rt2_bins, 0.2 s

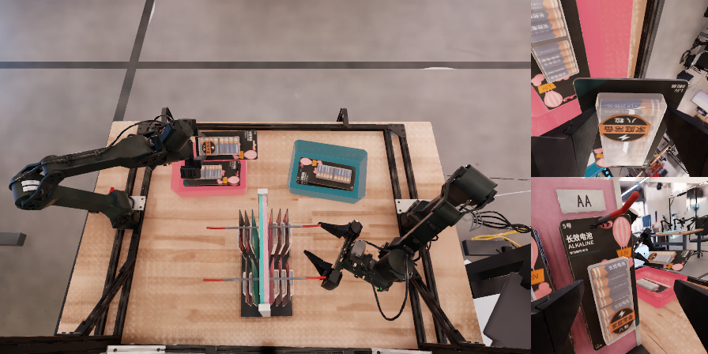R -112 -117 234, 48 87 8, 87 -47 -15, 79. L 198 208 161, 55 -41 -72, 81 6 59, 56. Camera -312 -7 1026, 42 2 -91, 1 -100 -1

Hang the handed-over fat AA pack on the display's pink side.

0 136 127 129 127 129 120 0 129 124 130 127 119 129 207
